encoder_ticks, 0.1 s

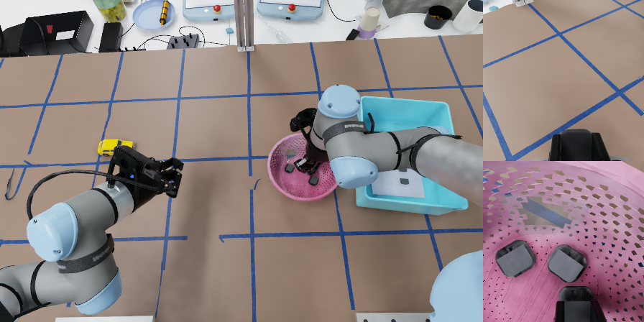R joints 96 -70 116 -136 -90 -21, 497 -184 33, 0 0 -100, 46 -89 0, 23. L joints -82 -85 -151 8 62 30, 450 176 185, 66 -39 -64, -53 -85 -3, 25. Camera 167 -10 806, 42 4 -91, -2 -100 -5
3142,1253,3370,500,1019,1806,23,1121,1082,331,2135,2750,2391,25

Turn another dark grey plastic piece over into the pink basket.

3143,1261,3368,496,1019,1807,12,1091,1003,298,2339,2736,2328,0
